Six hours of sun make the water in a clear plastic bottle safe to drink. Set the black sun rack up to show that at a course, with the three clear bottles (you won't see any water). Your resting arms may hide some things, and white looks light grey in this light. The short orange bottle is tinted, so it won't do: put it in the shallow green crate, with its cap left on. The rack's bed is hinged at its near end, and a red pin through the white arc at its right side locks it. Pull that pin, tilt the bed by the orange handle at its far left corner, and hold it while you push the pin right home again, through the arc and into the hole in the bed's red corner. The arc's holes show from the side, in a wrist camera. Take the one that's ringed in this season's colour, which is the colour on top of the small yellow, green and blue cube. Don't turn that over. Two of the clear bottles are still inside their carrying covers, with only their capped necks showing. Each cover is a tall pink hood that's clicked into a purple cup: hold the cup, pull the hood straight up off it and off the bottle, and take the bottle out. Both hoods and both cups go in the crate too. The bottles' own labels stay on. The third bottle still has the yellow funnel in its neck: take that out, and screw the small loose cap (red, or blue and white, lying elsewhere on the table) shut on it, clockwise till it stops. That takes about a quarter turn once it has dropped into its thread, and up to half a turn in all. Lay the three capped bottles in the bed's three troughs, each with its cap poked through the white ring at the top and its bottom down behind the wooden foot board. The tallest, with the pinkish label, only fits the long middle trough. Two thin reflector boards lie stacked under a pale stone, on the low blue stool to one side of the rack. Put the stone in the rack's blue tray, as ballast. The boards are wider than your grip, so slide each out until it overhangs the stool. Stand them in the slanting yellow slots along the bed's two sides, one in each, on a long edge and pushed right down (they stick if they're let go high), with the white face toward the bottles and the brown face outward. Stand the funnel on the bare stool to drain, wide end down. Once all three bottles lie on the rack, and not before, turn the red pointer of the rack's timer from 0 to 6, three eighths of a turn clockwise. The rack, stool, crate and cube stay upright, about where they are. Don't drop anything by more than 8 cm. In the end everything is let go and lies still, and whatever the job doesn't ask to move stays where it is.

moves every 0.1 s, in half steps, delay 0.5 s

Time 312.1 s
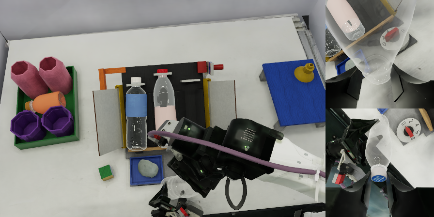C565 R519670287472596508562512577029 L509706291535516592586534461051

R504506502485552505490
R502504502485552505490
R502504502486552503490
R502504502486552503490
R504504502486552503490
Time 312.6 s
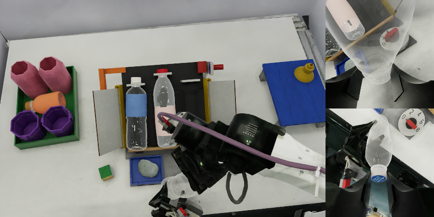C565 R519670287472596507581519556029 L509706291535516592586533461051

R506504505485552505490
R500500500500500500490
R500500500500500500490 L496500504
L496500504
R500498504 L496500502
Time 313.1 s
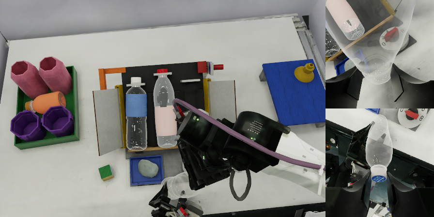C565 R519671287472596507590524535029 L509706291536516592586534461051

R500498504
R500498504504498498521
R501498506504500498521
R501498506504500498520
R502496504
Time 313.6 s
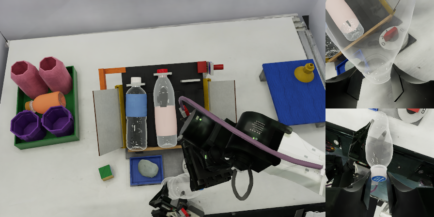C565 R519671286472596505592525529029 L509706291536517592584536460051

R502494504 L500506498
R502494504 L500508498
R502494504 L500508498
R502494504 L500508498
R502494502 L500508498
R502494502 L500506498
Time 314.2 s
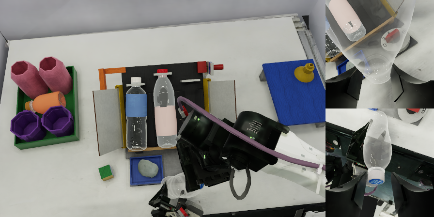C565 R519672286473596504593525528049 L509705291535515592586534462051

R502494500 L500506498
R506476497 L500506498
R513460493 L502504500
R519446490500498500500
R525446488
R539450494495500493500
R548454501493504491500
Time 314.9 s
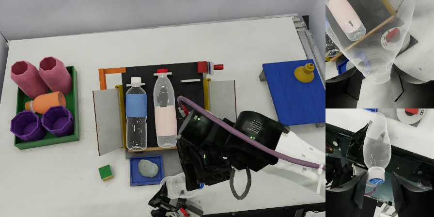C565 R519671287473596506593524529049 L509706291535516592586535462051

R562468526491512493500 L506496501496500498490
R573482549488520495500 L510492501492498497490
R583508575486526495500 L518484504488498497490
R584518585486528501500 L521478506486498497490
R587530597485530505500 L519480508482498500490
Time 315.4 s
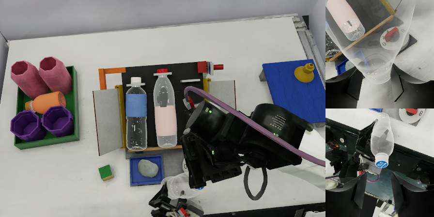C565 R521659286469595508591527531049 L509706291536516592585535461051

R590544603483530508500 L515486508480498504490
R590552609485530513500 L515488508473498505490
R583558615486530519500 L515486508469498505490
R577568620488528523500 L513484509463496506490
R572574624489528527500 L511484509457494506490
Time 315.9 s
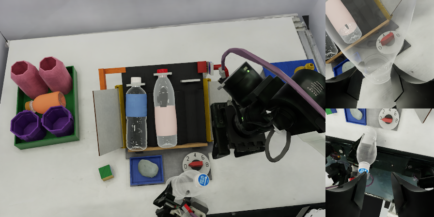C565 R537657305474596513596525509049 L513702291536520591586529459051

R560578625493526531500 L509488511449490509490
R548580625497524534500 L505494513445488511490
R521574609499518532500 L498498516439484512490
R503570595501516532500 L494508518432482513490
R487554569501510528500 L490520517430480515490
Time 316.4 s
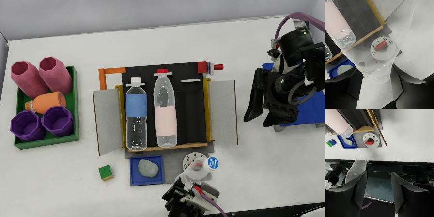C565 R557664325472595514594530483049 L519696293536533587588521456051

R481542550502506524500 L487520513428478515490
R482530536500504520500 L485518509430476515490
R485526525496506518500 L483516506430476513490
R488524515494506516500 L481516508432474513490
R489520507492504515500 L477518508432474513490
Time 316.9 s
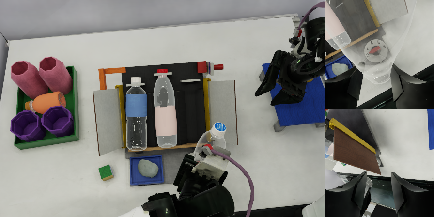C565 R568677347463591519585542468049 L525686300529561574592503462051

R490518503493504513500 L477520508434474514490
R492518499491504513500 L475524506439476512490
R492520499491504511500 L474528501444478513490
R492520499491504511500 L474530499451482511490
R492520497491504509500 L475538506459486510490
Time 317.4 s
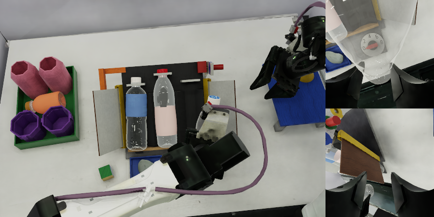C565 R566679352460589523583546469049 L527684306519583553597493477051

R494514497493502507500 L477544514465490509490
R496504498 L478552516475494510490
L484554519483498508490
L488554519489500507490
L492552523491502505490
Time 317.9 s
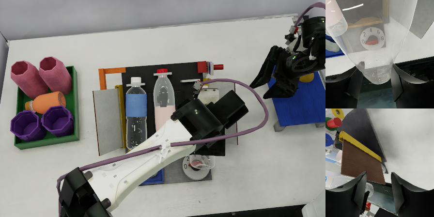C565 R566680353457588522581548467049 L526686312511595528599490495051

L493552529496502504490
L493554533
L493546527
L492542519498504504490
L493534511496504504490
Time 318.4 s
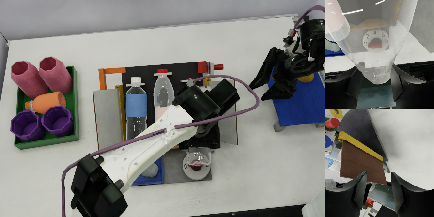C565 R565682352455587520580550465049 L524693316507598517600492501051

L491532507495504506490
L490530503495504506490
L490530503495506506490
L490526503495506506490
L490526503495504506490
